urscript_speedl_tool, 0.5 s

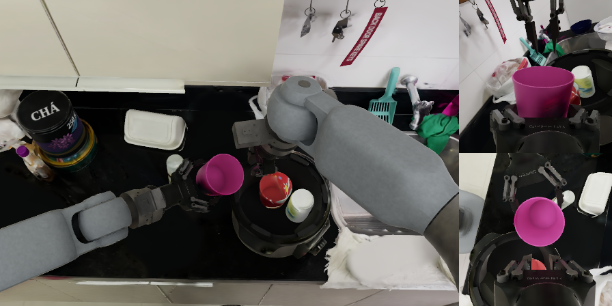R 62 762 392, -18 97 17, -19 -21 96, 30. L -18 826 395, 71 46 53, 36 40 -84, 85. Camera 1308, 1 87 49, 100 -2 0

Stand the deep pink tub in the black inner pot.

speedl(in_tool([0.082, 0.038, -0.048, -0.12, -0.10, -0.26]), a=5) # right
rq_move(180) # right
speedl(in_tool([0.000, 0.002, 0.000, 0.00, 0.00, 0.00]), a=5) # left
rq_move(93) # left
